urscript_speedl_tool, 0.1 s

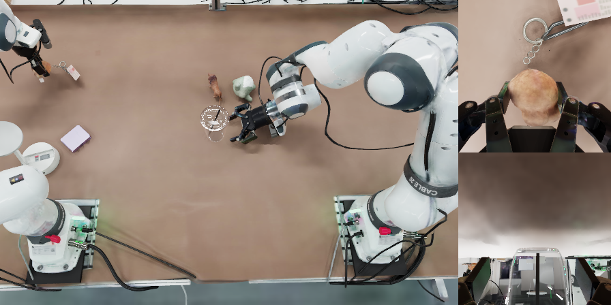R 14 1013 493, -84 52 -14, 16 0 -99, 85. L -728 979 743, -2 100 1, 50 2 -87, 58. Camera 1035, 1 93 37, 100 -1 0

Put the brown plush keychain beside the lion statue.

speedl(in_tool([0.000, 0.000, 0.000, 0.00, 0.00, 0.00]), a=5) # right
rq_move(0) # right
speedl(in_tool([0.000, 0.003, -0.004, 0.00, 0.00, 0.00]), a=5) # left
rq_move(197) # left
